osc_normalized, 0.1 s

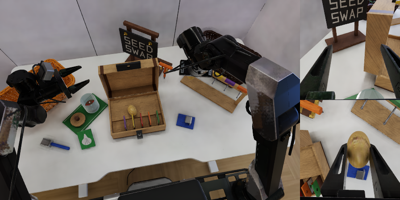R 423 -220 186, 43 -10 -90, -27 -96 -2, 31. L 483 180 190, 39 -92 -6, -92 -39 0, 70. Camera 45 7 757, 46 -9 -89, -18 -98 0

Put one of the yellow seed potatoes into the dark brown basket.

[0.019, -0.105, 0.007, 0.004, 0.015, -0.041, 1.00, 0.000, 0.000, 0.000, 0.000, 0.000, 0.000, -0.44]
